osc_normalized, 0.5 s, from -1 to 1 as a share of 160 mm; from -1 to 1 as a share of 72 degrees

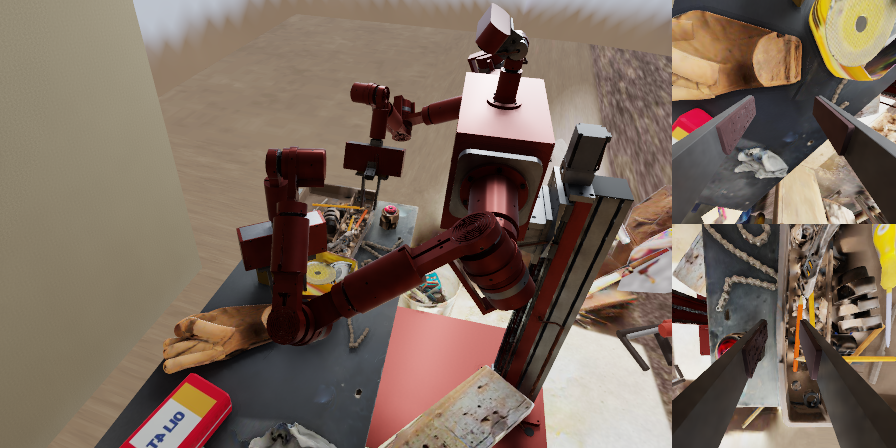R 290 -115 83, 1 37 -93, 100 -2 0, 32. L 366 319 157, -1 0 -100, -82 -57 1, 59. Camera 86 934 865, 21 -75 -63, -96 -27 -1

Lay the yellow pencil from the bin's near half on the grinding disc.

[0.217, 0.078, -0.195, 0.140, -0.004, 0.011, 0.35, 0.000, 0.000, 0.000, 0.000, 0.000, 0.000, -0.27]
